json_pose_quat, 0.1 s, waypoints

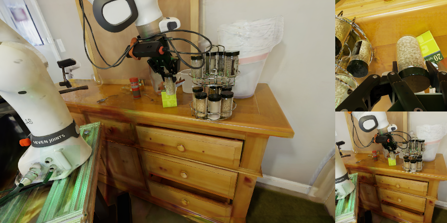R 427 48 152, 29 20 -94, -59 81 -1, 44. Camera 246 -497 300, 25 85 -46, 94 -33 -10
{"arm": {"position": [0.427, 0.048, 0.152], "rotation": [0.173, -0.305, 0.935, 0.051], "gripper": 0.044}}

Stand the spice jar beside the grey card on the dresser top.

{"arm": {"position": [0.426, 0.057, 0.123], "rotation": [0.182, -0.308, 0.932, 0.059], "gripper": 0.004}}
